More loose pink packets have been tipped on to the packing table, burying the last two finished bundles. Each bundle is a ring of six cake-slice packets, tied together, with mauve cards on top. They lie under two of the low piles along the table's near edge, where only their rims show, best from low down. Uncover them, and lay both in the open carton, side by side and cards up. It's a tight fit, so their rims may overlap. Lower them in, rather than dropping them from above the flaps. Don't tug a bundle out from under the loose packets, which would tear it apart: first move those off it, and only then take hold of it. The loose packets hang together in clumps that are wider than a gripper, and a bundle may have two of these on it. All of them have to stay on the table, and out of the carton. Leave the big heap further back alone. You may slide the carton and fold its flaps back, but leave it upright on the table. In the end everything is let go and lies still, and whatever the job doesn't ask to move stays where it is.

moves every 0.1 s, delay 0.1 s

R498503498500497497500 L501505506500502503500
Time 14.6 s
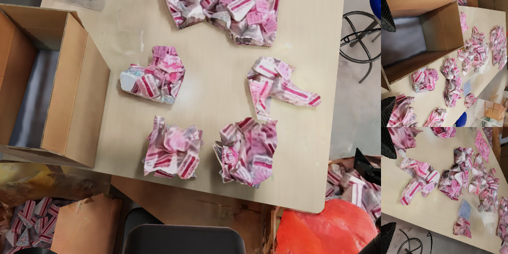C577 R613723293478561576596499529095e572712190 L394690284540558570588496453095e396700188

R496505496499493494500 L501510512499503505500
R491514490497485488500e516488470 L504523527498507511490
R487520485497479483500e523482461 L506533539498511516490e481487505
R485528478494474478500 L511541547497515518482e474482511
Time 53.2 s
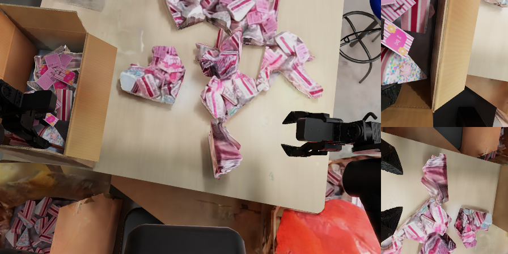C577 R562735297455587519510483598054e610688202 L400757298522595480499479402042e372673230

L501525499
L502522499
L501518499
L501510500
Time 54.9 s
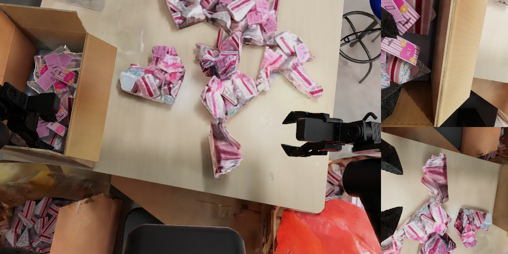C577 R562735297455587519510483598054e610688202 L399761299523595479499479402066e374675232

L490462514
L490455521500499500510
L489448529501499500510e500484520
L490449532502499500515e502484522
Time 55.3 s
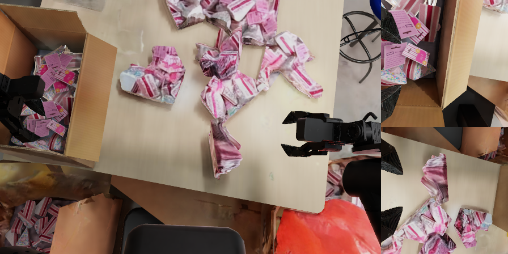C577 R562735297455587519510483598054e610688202 L396745305523595478499478403070e372670235

L490452529501500501510
L494466521501500500509
L498479515502500499505
L498491506e499491505
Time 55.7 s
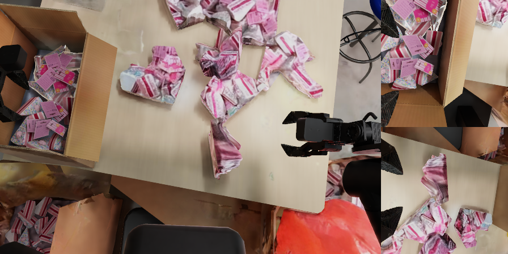C577 R562735297455587519510483598054e610688202 L392729315523595479500479402083e374667242

L500497502e498492502
hold
hold
hold
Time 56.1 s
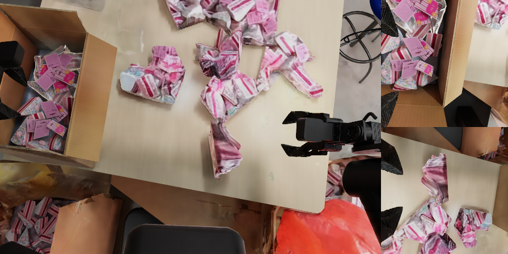C577 R562735297455587519510483598054e610688202 L392727316523595480499479402084e373665243

hold
hold
hold
hold
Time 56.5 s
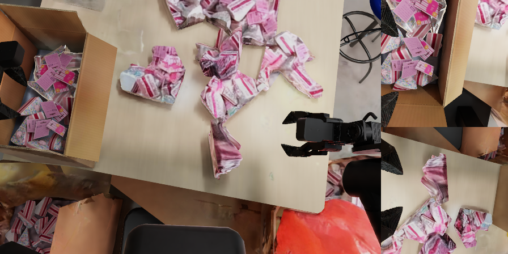C577 R562735297455587519510483598054e610688202 L392727316523595480499479402084e373665243

hold
hold
hold
hold
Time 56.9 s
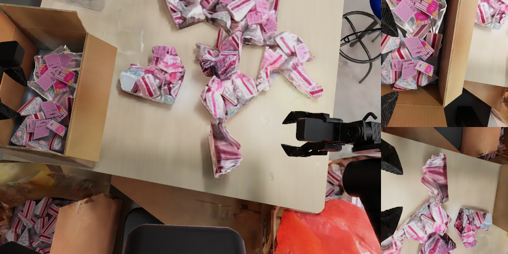C577 R562735297455587519510483598054e610688202 L392727316523595480499479402084e373665243

hold
hold
hold
hold
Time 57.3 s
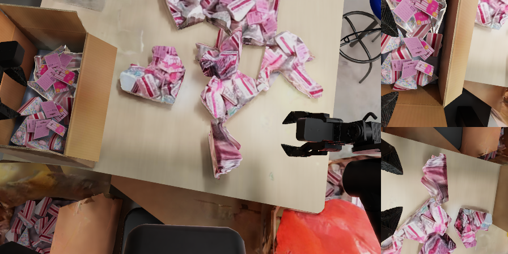C577 R562735297455587519510483598054e610688202 L392727316523595480499479402084e373665243

done
